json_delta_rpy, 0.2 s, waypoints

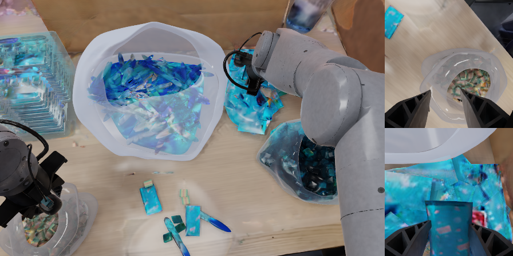R 642 -267 82, 47 -3 -88, 79 -42 44, 33. L 307 233 222, 0 0 -100, -74 68 0, 30. Camera 97 -15 843, 46 -7 -88, -14 -99 0

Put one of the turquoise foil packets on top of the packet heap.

{"right": {"position": {"x": 2.0, "y": -12.6, "z": -6.2}, "rotation": {"roll": -4.9, "pitch": 1.7, "yaw": 5.9}, "grip": 0.32}, "left": {"position": {"x": 0.2, "y": -0.1, "z": 0.1}}}
